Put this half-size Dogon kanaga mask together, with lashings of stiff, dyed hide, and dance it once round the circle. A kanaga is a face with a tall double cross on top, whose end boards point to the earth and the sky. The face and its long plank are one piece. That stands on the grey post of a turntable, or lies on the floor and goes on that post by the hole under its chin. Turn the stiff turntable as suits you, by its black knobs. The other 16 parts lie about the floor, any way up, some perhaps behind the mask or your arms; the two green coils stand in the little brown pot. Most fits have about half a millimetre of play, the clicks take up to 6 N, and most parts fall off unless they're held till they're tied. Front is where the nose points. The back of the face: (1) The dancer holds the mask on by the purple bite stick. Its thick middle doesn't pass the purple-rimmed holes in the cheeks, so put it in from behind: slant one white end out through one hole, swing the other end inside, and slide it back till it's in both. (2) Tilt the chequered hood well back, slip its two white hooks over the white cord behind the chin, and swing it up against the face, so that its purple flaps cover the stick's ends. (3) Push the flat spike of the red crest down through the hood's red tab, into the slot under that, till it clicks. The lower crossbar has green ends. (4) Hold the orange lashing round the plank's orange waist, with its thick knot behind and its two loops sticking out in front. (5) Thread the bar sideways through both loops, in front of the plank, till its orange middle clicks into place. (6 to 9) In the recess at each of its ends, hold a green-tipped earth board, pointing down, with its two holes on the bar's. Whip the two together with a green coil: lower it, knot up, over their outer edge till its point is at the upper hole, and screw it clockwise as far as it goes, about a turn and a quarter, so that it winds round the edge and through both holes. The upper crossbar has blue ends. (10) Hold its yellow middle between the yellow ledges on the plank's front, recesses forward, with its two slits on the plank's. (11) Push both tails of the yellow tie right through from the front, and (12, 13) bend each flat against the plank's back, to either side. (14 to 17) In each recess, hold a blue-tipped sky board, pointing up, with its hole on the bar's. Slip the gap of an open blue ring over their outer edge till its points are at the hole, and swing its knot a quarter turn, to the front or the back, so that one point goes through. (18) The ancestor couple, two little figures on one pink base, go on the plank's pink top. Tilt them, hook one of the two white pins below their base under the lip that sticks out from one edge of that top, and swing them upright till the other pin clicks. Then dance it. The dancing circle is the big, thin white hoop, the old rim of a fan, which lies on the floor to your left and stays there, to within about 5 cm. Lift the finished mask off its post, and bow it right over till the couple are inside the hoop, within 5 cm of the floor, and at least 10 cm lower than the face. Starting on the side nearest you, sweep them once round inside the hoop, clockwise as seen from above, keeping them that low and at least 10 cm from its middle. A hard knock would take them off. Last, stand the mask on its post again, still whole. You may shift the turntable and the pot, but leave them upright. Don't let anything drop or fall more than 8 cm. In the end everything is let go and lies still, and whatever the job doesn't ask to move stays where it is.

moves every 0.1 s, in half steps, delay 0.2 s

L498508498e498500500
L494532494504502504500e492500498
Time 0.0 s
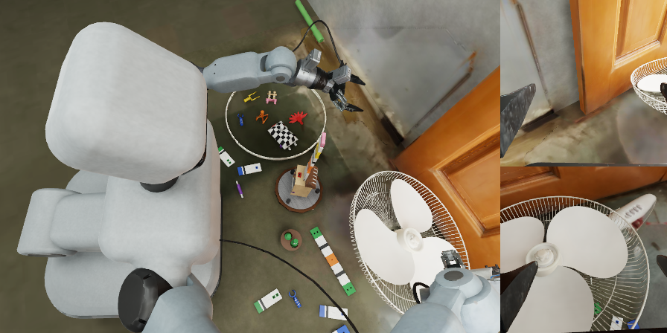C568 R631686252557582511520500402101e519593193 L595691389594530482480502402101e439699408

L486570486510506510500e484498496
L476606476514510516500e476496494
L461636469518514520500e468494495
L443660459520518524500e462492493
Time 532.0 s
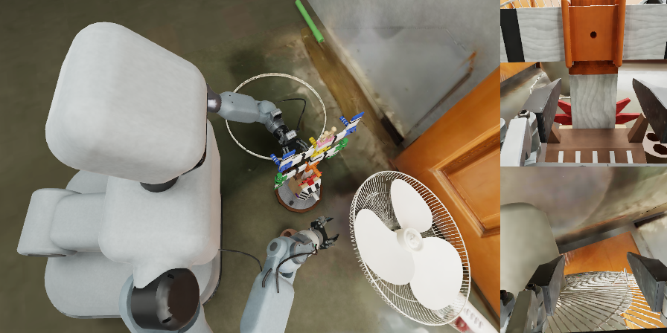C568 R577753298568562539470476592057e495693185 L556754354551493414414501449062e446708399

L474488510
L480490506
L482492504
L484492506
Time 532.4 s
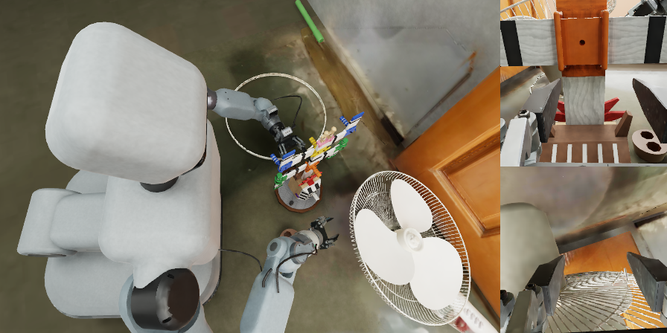C568 R577753298568562539470476592057e495693185 L552752356551493414414501449062e442705401

L486494506
L486494504
L484492504
L490496504
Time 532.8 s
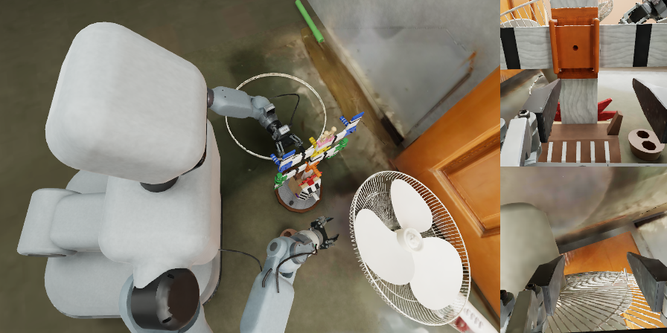C568 R577753298568562539470476592057e495693185 L549751357551493414414501449062e440704402

L496498500
hold
hold
hold
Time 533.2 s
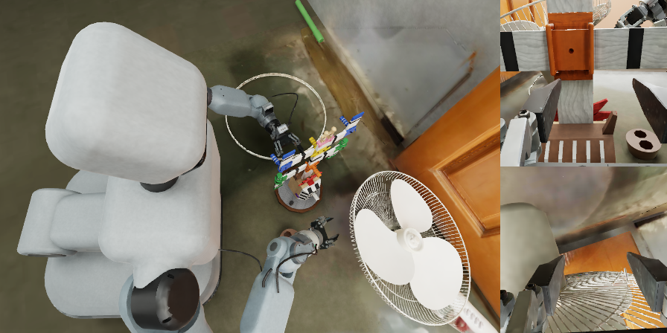C568 R577753298568562539470476592057e495693185 L548750358551493414414501449062e438703403

hold
hold
hold
hold
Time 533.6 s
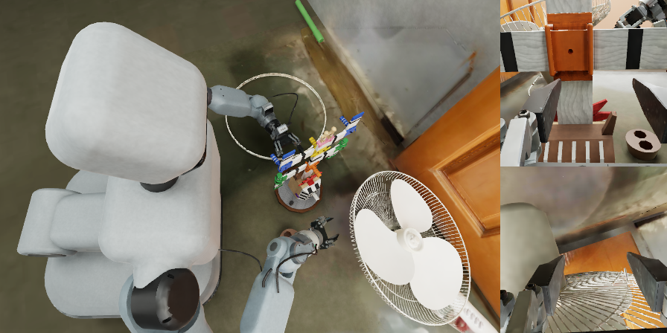C568 R577753298568562539470476592057e495693185 L548750357551493414414501449062e438703403

hold
hold
hold
hold
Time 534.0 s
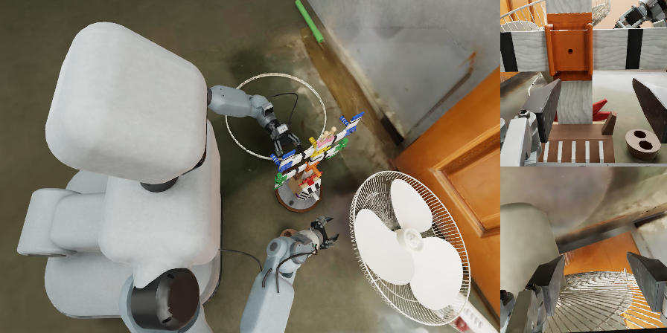C568 R577753298568562539470476592057e495693185 L548750357551493414414501449062e438703403

hold
hold
hold
hold
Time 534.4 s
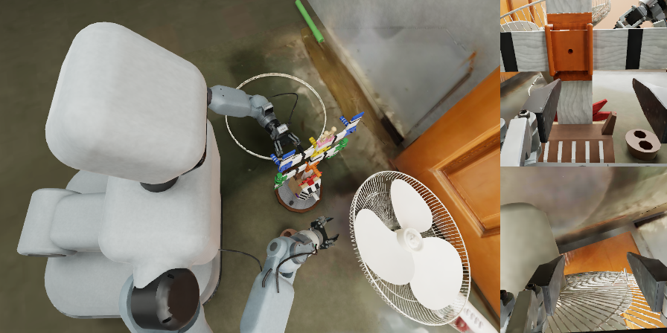C568 R577753298568562539470476592057e495693185 L548750357551493414414501449062e438703403

done
